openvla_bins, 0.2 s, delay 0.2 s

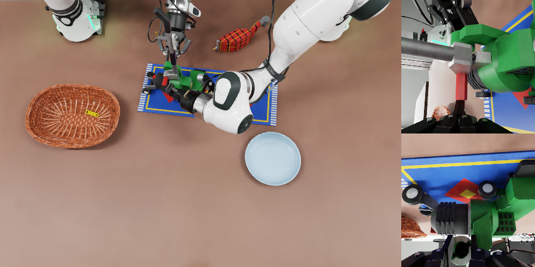R -111 -271 1089, -14 97 19, 99 16 -7, 27. L -129 -159 1040, -73 -38 57, 44 39 81, 0. Camera 1039, -2 -33 -94

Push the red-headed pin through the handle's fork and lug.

128 128 128 128 128 128 75 127 129 127 127 127 128 1
